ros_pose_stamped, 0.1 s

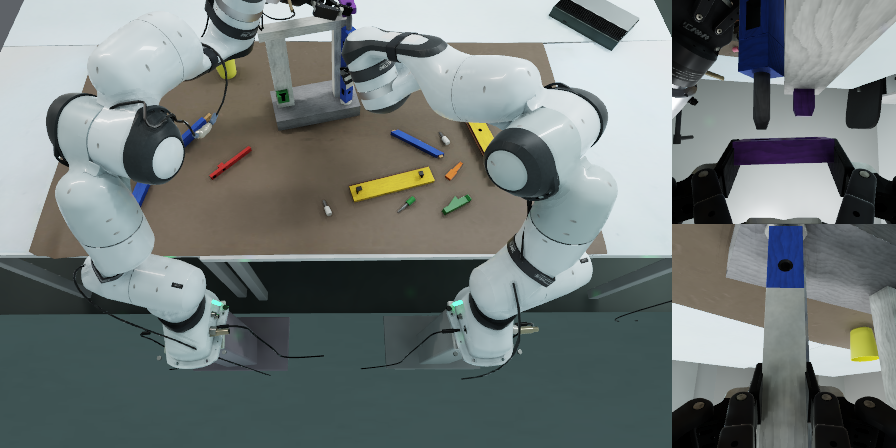R 632 -36 184, 62 48 -62, -61 79 0, 29. L 653 -26 377, 20 -88 -42, 97 23 -1, 71. Camera -226 3 1034, 40 0 -92, -1 -100 0
right_pose: {position: {x: 0.6318, y: -0.0361, z: 0.1841}, orientation: {x: -0.290, y: 0.851, z: 0.140, w: 0.414}}
right_gripper: {position: 0.0290}
left_pose: {position: {x: 0.6526, y: -0.0260, z: 0.3765}, orientation: {x: 0.523, y: 0.662, z: -0.337, w: 0.418}}
left_gripper: {position: 0.0715}

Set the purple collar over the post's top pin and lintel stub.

right_pose: {position: {x: 0.6299, y: -0.0368, z: 0.1812}, orientation: {x: -0.293, y: 0.852, z: 0.139, w: 0.412}}
right_gripper: {position: 0.0002}
left_pose: {position: {x: 0.6528, y: -0.0269, z: 0.3721}, orientation: {x: 0.527, y: 0.662, z: -0.331, w: 0.419}}
left_gripper: {position: 0.0314}
